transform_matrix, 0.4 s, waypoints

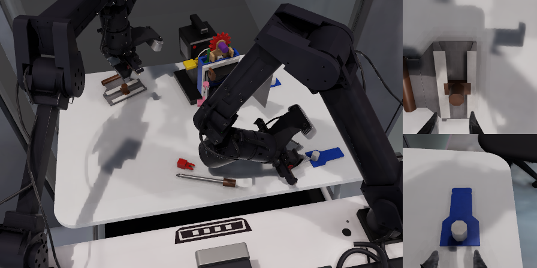R 194 -225 34, 9 -86 -51, -99 -10 0, 24. L 486 127 67, 7 4 -100, -90 -42 -8, 27. Camera -271 78 698, 64 -12 -76, -19 -98 0
right matrix: 0.053 -0.995 0.087 0.194 -0.505 -0.102 -0.857 -0.225 0.861 0.001 -0.508 0.034; gripper: 0.024
left matrix: 0.425 -0.902 0.072 0.486 -0.905 -0.423 0.041 0.127 -0.007 -0.082 -0.997 0.067; gripper: 0.027

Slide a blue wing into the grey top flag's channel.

right matrix: 0.054 -0.994 0.092 0.198 -0.500 -0.107 -0.859 -0.261 0.864 0.001 -0.503 0.013
left matrix: 0.418 -0.905 0.074 0.488 -0.908 -0.417 0.035 0.128 -0.001 -0.081 -0.997 0.026; gripper: 0.028
